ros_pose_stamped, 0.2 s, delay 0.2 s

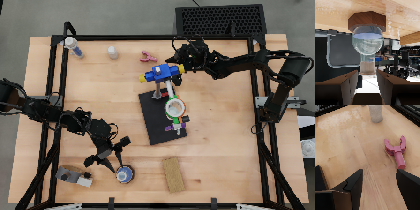R 203 -34 73, 17 85 -50, 94 -30 -18, 37. L -214 151 101, -82 -46 -34, 49 -87 -1, 28. Camera -160 -3 949, 21 1 -98, 0 -100 -1
right_pose: {position: {x: 0.2032, y: -0.0339, z: 0.0734}, orientation: {x: -0.724, y: -0.473, z: -0.352, w: 0.357}}
right_gripper: {position: 0.0367}
left_pose: {position: {x: -0.2142, y: 0.1513, z: 0.1007}, orientation: {x: 0.791, y: 0.207, z: -0.558, w: 0.142}}
left_gripper: {position: 0.0278}

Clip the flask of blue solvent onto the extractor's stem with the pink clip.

right_pose: {position: {x: 0.2225, y: -0.0278, z: 0.0639}, orientation: {x: -0.707, y: -0.501, z: -0.374, w: 0.331}}
right_gripper: {position: 0.0371}
left_pose: {position: {x: -0.2141, y: 0.1515, z: 0.1009}, orientation: {x: 0.791, y: 0.207, z: -0.558, w: 0.143}}
left_gripper: {position: 0.0289}
